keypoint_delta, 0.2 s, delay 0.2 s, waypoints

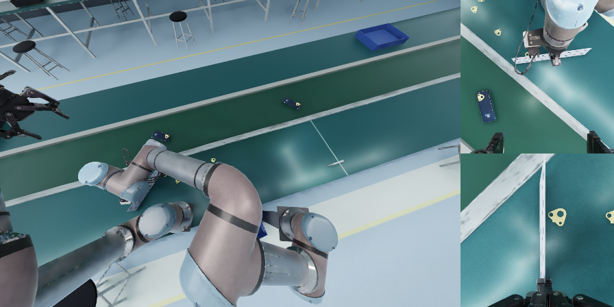R -486 699 117, -10 99 4, 90 11 -42, 2. L -595 340 244, 0 100 0, -55 0 -84, 88. Camera 778, -3 92 39, 100 3 0

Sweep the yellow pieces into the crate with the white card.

R492499498505501498497499502 L500500500499499499499501499
